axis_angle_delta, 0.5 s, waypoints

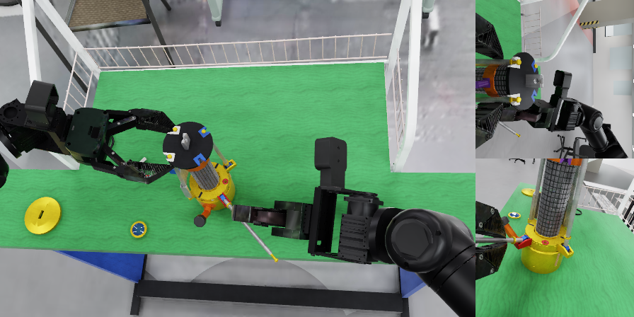R 379 -46 95, 21 81 -55, 18 -58 -79, 7. L 443 37 218, -3 -96 -26, -100 3 0, 57. Camera 160 -200 874, 38 19 -91, 10 -98 -16

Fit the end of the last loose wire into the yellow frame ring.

right position: -0.1 -0.1 -0.5; rotation: 0.71 -0.71 -0.04 7.7; gripper: 0.0
left position: 0.0 0.0 0.0; rotation: 0.11 0.14 0.98 0.1; gripper: 1.6
